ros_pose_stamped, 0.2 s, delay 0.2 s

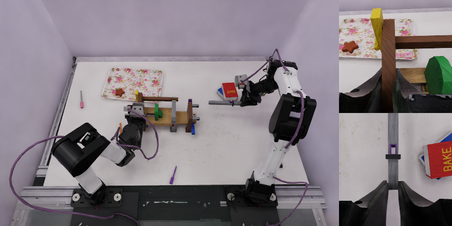R 389 -309 113, 8 64 -76, 100 -9 3, 13. L 347 146 124, 100 -5 2, -5 -100 0, 14. Camera -189 24 952, 53 -1 -85, 0 -100 0
right_pose: {position: {x: 0.3892, y: -0.3088, z: 0.1125}, orientation: {x: -0.690, y: -0.636, z: -0.265, w: 0.222}}
right_gripper: {position: 0.0126}
left_pose: {position: {x: 0.3468, y: 0.1458, z: 0.1242}, orientation: {x: 0.700, y: -0.018, z: 0.714, w: 0.018}}
left_gripper: {position: 0.0141}

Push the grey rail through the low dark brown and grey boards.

right_pose: {position: {x: 0.3856, y: -0.2598, z: 0.1128}, orientation: {x: -0.670, y: -0.638, z: -0.274, w: 0.261}}
right_gripper: {position: 0.0000}
left_pose: {position: {x: 0.3465, y: 0.1456, z: 0.1243}, orientation: {x: 0.700, y: -0.019, z: 0.714, w: 0.019}}
left_gripper: {position: 0.0000}
